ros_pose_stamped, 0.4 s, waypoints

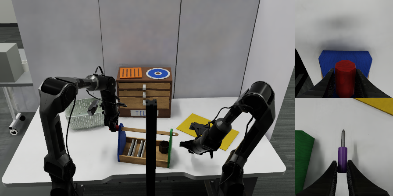R 194 -198 62, 62 14 -77, -3 -98 -20, 12. L 259 140 142, -2 -9 -100, 98 -20 0, 25. Camera -657 28 870, 84 -3 -54, -4 -100 0
right_pose: {position: {x: 0.1940, y: -0.1977, z: 0.0618}, orientation: {x: -0.940, y: 0.049, z: -0.326, w: 0.090}}
right_gripper: {position: 0.0124}
left_pose: {position: {x: 0.2587, y: 0.1397, z: 0.1417}, orientation: {x: 0.775, y: 0.631, z: -0.034, w: 0.029}}
left_gripper: {position: 0.0250}

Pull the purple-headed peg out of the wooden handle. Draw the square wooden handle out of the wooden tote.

right_pose: {position: {x: 0.1940, y: -0.1996, z: 0.0370}, orientation: {x: -0.939, y: 0.018, z: -0.343, w: -0.007}}
right_gripper: {position: 0.0000}
left_pose: {position: {x: 0.2596, y: 0.1407, z: 0.1416}, orientation: {x: 0.774, y: 0.631, z: -0.031, w: 0.033}}
left_gripper: {position: 0.0000}
